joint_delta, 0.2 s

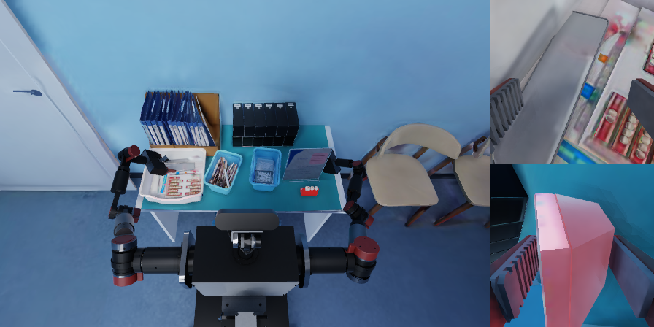R joints 151 -69 -55 -10 29 67 -2, 656 -409 49, 52 53 -67, -47 -48 -74, 44. L joints -129 -67 107 -57 -63 74 61, 592 402 75, 29 -55 -78, -85 -53 5, 70. Camera -188 18 1359, 53 -2 -85, -1 -100 2

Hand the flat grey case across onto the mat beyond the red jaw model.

R500500500500500500500494 L505503498487502497497501
